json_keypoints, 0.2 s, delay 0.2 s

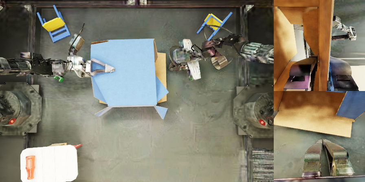R 165 -134 15, -18 66 -73, 97 24 -2, 0. L 132 86 143, 2 -100 0, 1 0 100, 3. Camera -11 -10 848, 10 1 -99, 1 -100 -1
{"right": {"points": [186.0, -212.2, 102.8, 154.9, -136.0, 14.9, 174.3, -131.2, 14.5]}, "left": {"points": [129.9, 205.7, 143.4, 132.4, 85.7, 154.6, 132.3, 85.7, 132.1]}}

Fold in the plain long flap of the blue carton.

{"right": {"points": [184.2, -174.9, 127.7, 153.2, -98.7, 39.7, 172.5, -93.7, 39.5]}, "left": {"points": [129.9, 205.5, 143.4, 132.6, 85.5, 153.3, 132.5, 85.6, 133.3]}}
